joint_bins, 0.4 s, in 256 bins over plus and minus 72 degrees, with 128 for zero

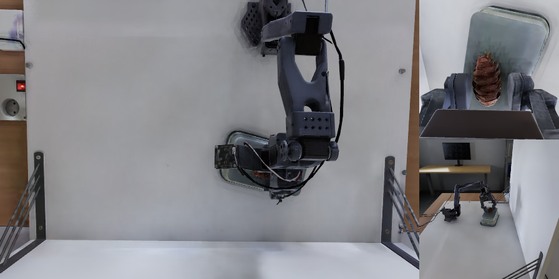R joints 1 11 -24 88 92, 259 -3 88, 28 -4 -96, -96 2 -28, 43. Camera 173 -120 618, 7 1 -100, -1 100 1

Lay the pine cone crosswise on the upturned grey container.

128 96 142 132 128 192
